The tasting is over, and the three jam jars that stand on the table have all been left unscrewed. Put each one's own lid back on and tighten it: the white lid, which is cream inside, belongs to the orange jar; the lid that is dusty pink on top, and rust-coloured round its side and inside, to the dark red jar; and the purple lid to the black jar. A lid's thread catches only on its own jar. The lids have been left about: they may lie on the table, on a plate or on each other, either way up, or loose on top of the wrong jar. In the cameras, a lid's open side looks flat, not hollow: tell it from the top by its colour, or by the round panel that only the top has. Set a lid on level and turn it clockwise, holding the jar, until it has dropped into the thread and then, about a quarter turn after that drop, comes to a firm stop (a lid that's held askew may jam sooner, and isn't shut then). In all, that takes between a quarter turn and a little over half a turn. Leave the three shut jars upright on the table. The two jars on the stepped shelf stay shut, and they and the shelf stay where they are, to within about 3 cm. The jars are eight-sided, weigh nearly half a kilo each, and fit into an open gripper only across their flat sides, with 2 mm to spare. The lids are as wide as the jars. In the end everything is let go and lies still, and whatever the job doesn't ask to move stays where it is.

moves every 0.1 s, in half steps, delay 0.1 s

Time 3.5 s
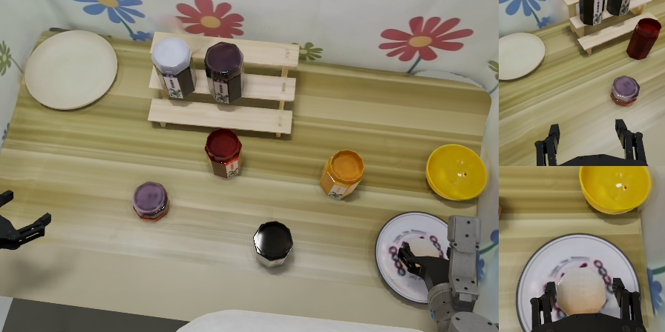C570 R586708283518576562598489485072e586644163 L410676298540559570587500450073e421646181

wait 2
R496508499
R494516497
R495520497
R496520499
R496512501
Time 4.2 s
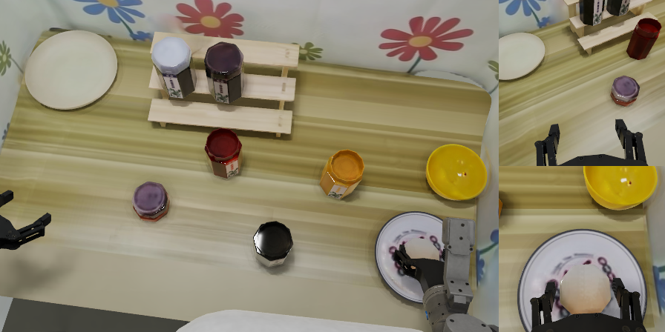C570 R584711282517576562598489486072e586644163 L410676298540559570587500450073e421646181

R500508502
R506508503
R508510503
R508510503
R510510503
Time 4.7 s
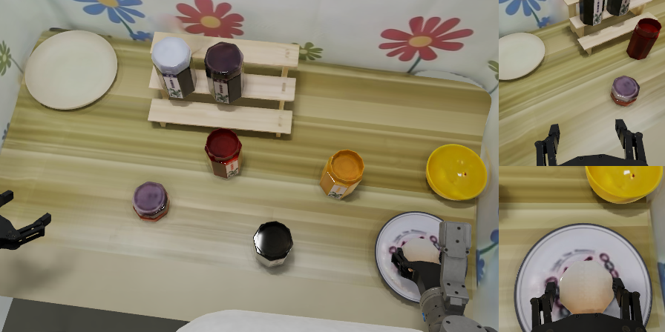C570 R585714281517577562598490486072e587644163 L410676298540559570587500450073e421646181

R511510505
R508508503500500502500
R505508503501498506500
R503510504504500512500
R502516502502500516500
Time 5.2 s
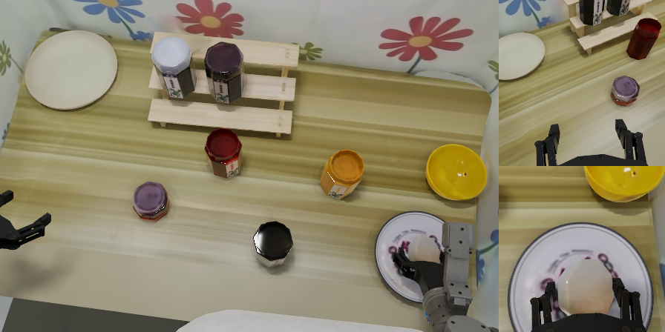C570 R586716282514576563599493486072e588644163 L410676298540559570587500450073e421646181

R506514497500500512500
R505512493
R505512491
R505512491
R503512492
